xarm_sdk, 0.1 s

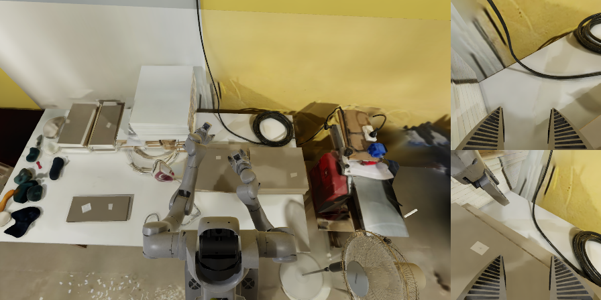R 574 -85 171, 78 18 -61, 42 -86 28, 71. L 748 82 144, 67 -20 -72, -50 -83 -24, 71. Camera -145 -12 1454, 50 -1 -86, 0 -100 1
right.set_servo_cartesian([573.6, -85.2, 170.9, 155.0, -48.0, 44.9])
right.set_gripper_position(502)
left.set_servo_cartesian([748.3, 82.4, 143.9, -161.8, -41.0, -43.1])
left.set_gripper_position(504)

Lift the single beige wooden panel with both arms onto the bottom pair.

right.set_servo_cartesian([613.5, -76.6, 172.0, 159.3, -43.5, 42.2])
right.set_gripper_position(508)
left.set_servo_cartesian([748.3, 82.2, 143.9, -161.8, -41.0, -43.1])
left.set_gripper_position(506)
